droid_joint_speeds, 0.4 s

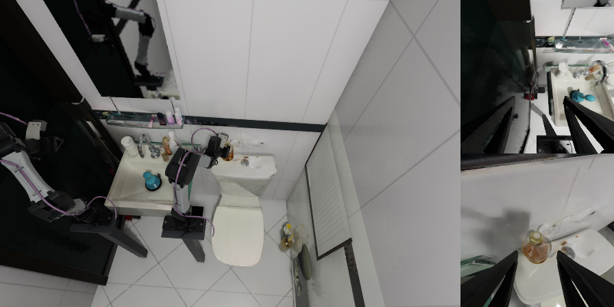R joints -21 105 47 25 -1 -1, 443 -393 208, 79 -29 -55, -34 -94 1, 56. L joints 46 63 91 -80 32 34, 217 324 494, 74 0 -67, 0 -100 0, 72. Camera -338 -482 1302, 56 4 -83, 7 -100 0

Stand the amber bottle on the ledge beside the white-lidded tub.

[-0.01, 0.23, 0.24, -0.02, 0.00, -0.01, 0.38, 0.00, 0.00, 0.00, 0.00, 0.00, 0.00, 0.20]
